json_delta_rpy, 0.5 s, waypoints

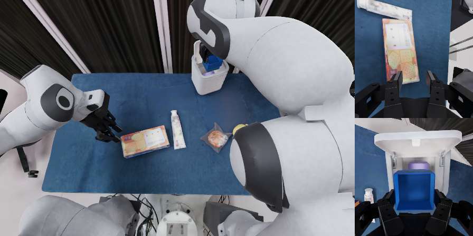R 634 -84 232, -4 3 -100, 41 -91 -5, 62. L 295 264 171, -21 -47 -86, -91 -23 35, 40. Camera 116 -1 863, 36 6 -93, 10 -99 -2

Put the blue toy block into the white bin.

{"right": {"position": {"x": 11.0, "y": -0.8, "z": -44.6}, "rotation": {"roll": -1.7, "pitch": -2.3, "yaw": 1.5}, "grip": 0.26}, "left": {"position": {"x": -20.8, "y": 32.2, "z": -48.1}, "rotation": {"roll": 13.2, "pitch": 8.8, "yaw": -0.9}}}
